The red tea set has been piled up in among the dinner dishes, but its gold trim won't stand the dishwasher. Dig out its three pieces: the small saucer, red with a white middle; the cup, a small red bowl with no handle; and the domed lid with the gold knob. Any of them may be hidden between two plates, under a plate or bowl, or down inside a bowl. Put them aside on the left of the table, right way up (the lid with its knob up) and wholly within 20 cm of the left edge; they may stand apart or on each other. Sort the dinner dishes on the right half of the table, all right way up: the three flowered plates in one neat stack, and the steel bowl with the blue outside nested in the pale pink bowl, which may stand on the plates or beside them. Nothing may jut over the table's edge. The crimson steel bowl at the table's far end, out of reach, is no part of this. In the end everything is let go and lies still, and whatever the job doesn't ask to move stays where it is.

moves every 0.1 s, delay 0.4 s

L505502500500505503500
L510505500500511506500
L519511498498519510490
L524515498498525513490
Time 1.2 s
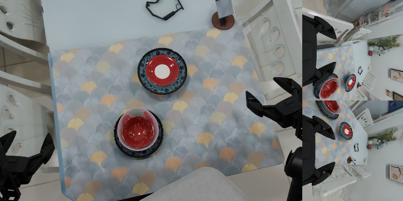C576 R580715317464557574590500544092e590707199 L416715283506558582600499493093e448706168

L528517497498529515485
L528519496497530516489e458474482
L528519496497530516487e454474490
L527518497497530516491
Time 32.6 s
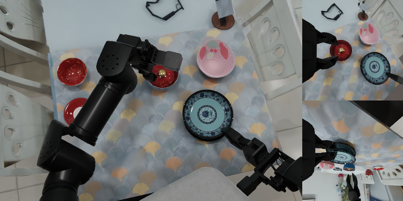C576 R563761288447560560460420545004e646655220 L508750339530595507469517406043e454680255

R500500500500500500506
hold
hold
hold
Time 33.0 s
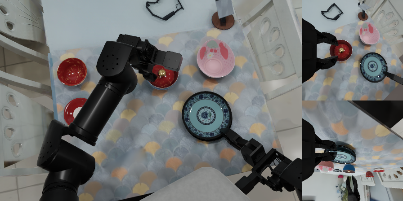C576 R563764288448560560460420545009e644659216 L508750339530595507469517406043e454680255

hold
R500501500496500496500 L504508501
R500501500492500492500 L507515502
R499499500486500487500 L511523502
R499499500481500483500 L513527503
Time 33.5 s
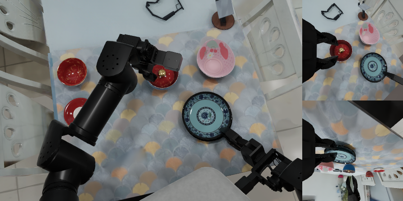C576 R563764288447560560460420545012e644659217 L508750339530595507469517406043e454680255

R499497500483499486500 L508522502
R498497501488500490500 L495517503501502505500
R504490495495500495500 L495510502501501504460
R508483489 L496505501500501503460
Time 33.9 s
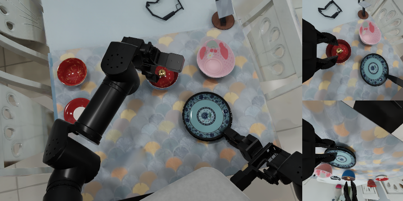C576 R564766287459577548449437558012e645657221 L512757340533594507470517406043e458678257

R507472488 L498502501500501502467
R504478491498498499500 L498503500500501501474
R504468494498496498500 L499503499500500501474
R507467497e486445520 L499495499499500501474
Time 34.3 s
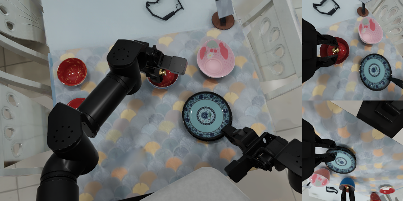C576 R566763286469588537443452566012e644654227 L514761341531595508469518406030e459671261

R505467506e490457505 L499487499
R502484502 L500472501
R501494502 L502462501
L503466502
